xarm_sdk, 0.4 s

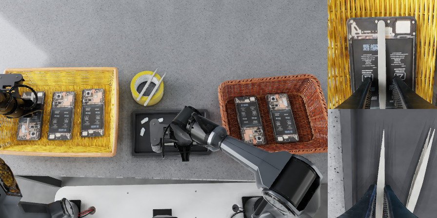R 204 -63 16, -1 0 -100, 100 4 -1, 8. L 312 416 37, 20 0 -98, 2 -100 0, 24. Camera -1 4 861, 35 -2 -94, -2 -100 1
right.set_servo_cartesian([204.0, -63.3, 16.4, -179.6, 0.1, 92.1])
right.set_gripper_position(66)
left.set_servo_cartesian([312.3, 415.8, 37.3, 179.8, -11.6, 1.0])
left.set_gripper_position(202)

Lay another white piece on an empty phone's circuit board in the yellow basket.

right.set_servo_cartesian([207.1, -85.3, 92.6, -186.3, -7.1, 86.6])
right.set_gripper_position(13)
left.set_servo_cartesian([308.1, 391.9, 89.6, 179.7, -11.0, 0.1])
left.set_gripper_position(208)
